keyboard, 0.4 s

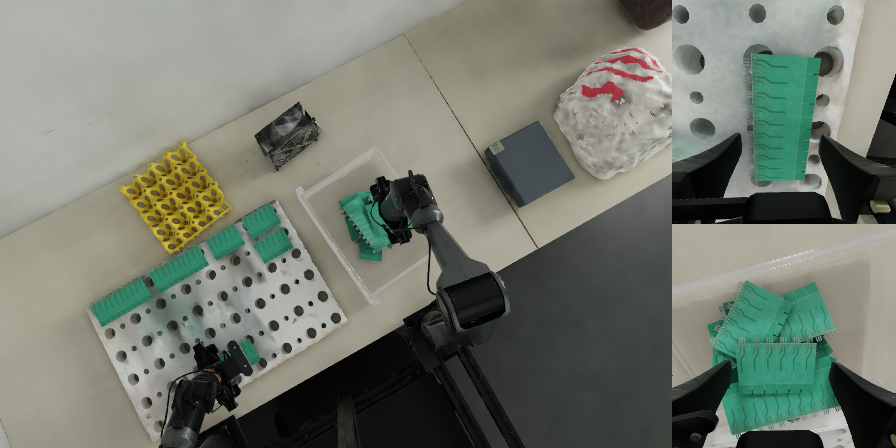R 127 1022 177, -9 99 -7, 33 -3 -94, 98. L -264 1052 -183, -2 100 6, 51 6 -86, 78. Camera 1111, 0 99 15, 100 0 0

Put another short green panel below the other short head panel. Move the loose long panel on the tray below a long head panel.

R> a2 f12 s1 i1 l2 L> a1 f3 x1
